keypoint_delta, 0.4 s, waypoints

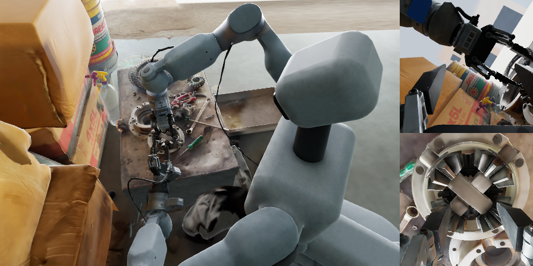R -158 893 699, -1 100 0, -96 -1 -29, 52. L -149 814 574, -2 -29 96, 45 85 27, 76. Camera 1016, 0 79 61, 100 0 0

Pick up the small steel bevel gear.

R512496610483504482487495509 L500500500498496499502504501
